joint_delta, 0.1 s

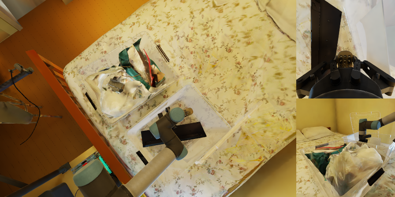R joints -179 -66 94 -116 -92 -163, 606 143 142, -4 -3 -100, 26 96 -4, 48. Camera 474 206 1301, 8 11 -99, 81 -58 0

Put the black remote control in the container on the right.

R499552529424500499461
